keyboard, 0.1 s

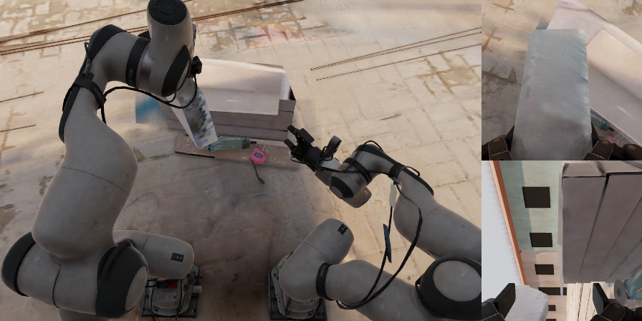R 169 859 584, -65 0 76, 0 100 0, 89. L -188 634 610, -16 92 36, 85 -6 52, 74. Camera 1172, 0 88 48, 100 0 0

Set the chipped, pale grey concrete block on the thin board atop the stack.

L> d11 f1 w19 i1 e3 x40
